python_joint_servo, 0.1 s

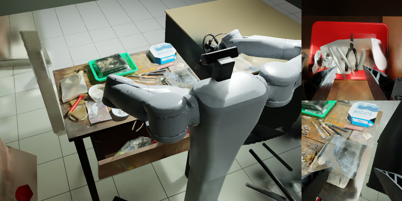R joints -7 -13 -2 -117 107 40 -28, 468 -223 151, 58 21 -79, 34 -94 0, 78. L joints 18 -71 26 -108 -142 -13 70, 291 -9 -66, 26 1 -97, 0 -100 -1, 49. Camera -481 446 984, 67 -27 -69, -38 -92 0
right.servo_j([-0.122, -0.236, -0.041, -2.050, 1.869, 0.703, -0.494])
right.gripper.move(0.078)
left.servo_j([0.307, -1.242, 0.457, -1.883, -2.478, -0.235, 1.214])
left.gripper.move(0.049)

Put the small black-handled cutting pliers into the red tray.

left.servo_j([0.202, -1.197, 0.374, -2.042, -2.552, -0.251, 1.320])
left.gripper.move(0.048)
